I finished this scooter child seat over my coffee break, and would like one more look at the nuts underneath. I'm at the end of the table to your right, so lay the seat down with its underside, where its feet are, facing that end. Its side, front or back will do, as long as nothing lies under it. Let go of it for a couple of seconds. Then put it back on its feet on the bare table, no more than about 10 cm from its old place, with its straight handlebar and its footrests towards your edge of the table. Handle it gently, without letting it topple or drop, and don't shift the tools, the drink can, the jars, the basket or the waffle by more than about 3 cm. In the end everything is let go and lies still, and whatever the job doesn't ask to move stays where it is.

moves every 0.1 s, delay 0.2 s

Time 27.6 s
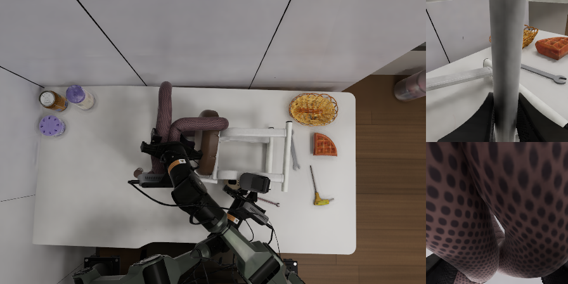C586 R465715272466569564415449511069 L534768238552523582581516444017

R517424491512501512490 L494459503514499506490
R518419490513502515490 L489458501513500508490
R514430493512501513490 L491461502512499505490
R514427491512501515490 L487461499511500507490
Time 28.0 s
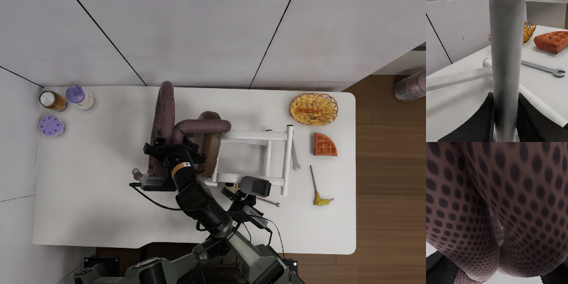C586 R468707270465568565418445513069 L532766236552525581578524442017

R512436493511501513490 L491464501511499505490
R515430490512501516490 L485462498511500508490
R518421487512502519490 L480460497512501511490
R516428489512502516490 L483462499512501509490
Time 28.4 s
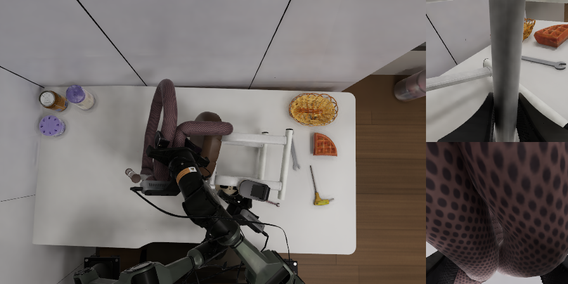C586 R470699268462564566423438515068 L528764234552528580574531441017

R513435491513501513490 L488463504512500506490
R515433490513502516490 L483464504512500508490
R519427488514503520490 L474463501513502512490
R522423487515504523490 L465463502514503515490
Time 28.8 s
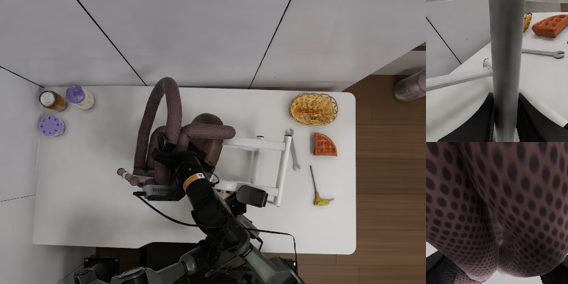C586 R473691266459560569430431517068 L523761230553532579568539438017

R517431489514502518490 L474464508513501510490
R517433490515503518490 L473464511514501510490
R518436490515503520490 L469465512514502511490
R521435489516504522490 L462466512514503514490
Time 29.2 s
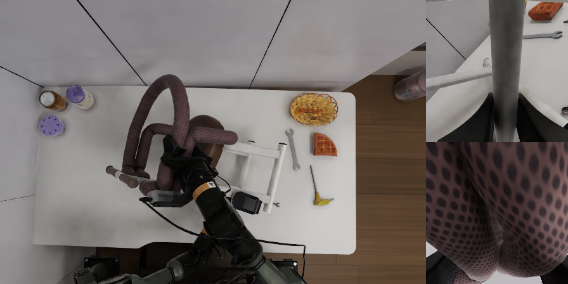C586 R477682264455551573441421519068 L514759227553538576558550435017

R522436489517505523490 L459466517516504515490
R521437488518505523490 L458465521517503514490
R520441488519504523490 L458465525517503514490
R520445488520503523490 L459466527517502513490
